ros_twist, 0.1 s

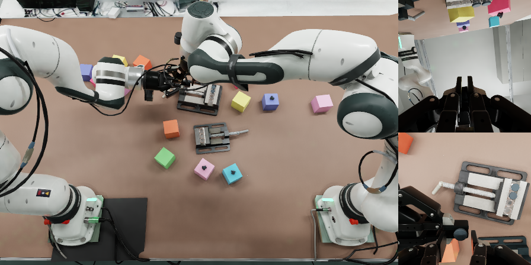R 443 81 213, 0 16 -99, 1 -99 -16, 38. L 450 83 189, -2 -99 -17, 99 -4 16, 11. Camera -85 24 1035, 36 1 -93, 0 -100 -1

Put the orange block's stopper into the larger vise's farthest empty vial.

right_twist: {linear: {x: 0.000, y: 0.000, z: 0.000}, angular: {x: 0.00, y: 0.00, z: 0.00}}
right_gripper: {position: 0.039}
left_twist: {linear: {x: 0.003, y: 0.003, z: -0.001}, angular: {x: 0.00, y: 0.00, z: 0.00}}
left_gripper: {position: 0.010}
